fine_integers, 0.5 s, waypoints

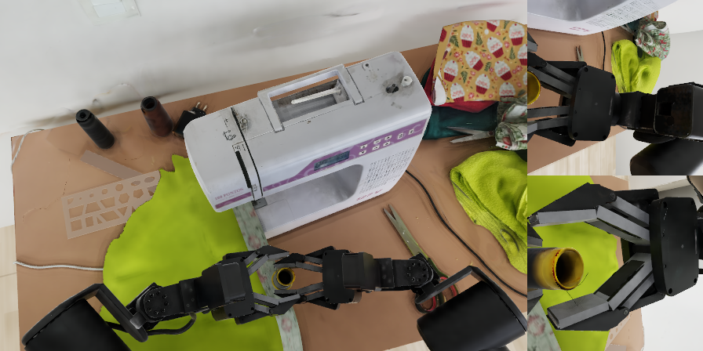R 207 -7 130, -5 91 -42, 100 5 0, 35. L 207 -8 172, 25 -86 -45, -96 -28 0, 59. Camera 164 25 808, 31 2 -95, 5 -100 0
20678,-743,12953,-14745,-15506,-9402,3520,20739,-802,17238,17952,-13388,11087,5911

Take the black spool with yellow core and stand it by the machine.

21297,-4476,12740,-14964,-15409,-9510,0,19653,4163,18109,18080,-13183,11308,6036
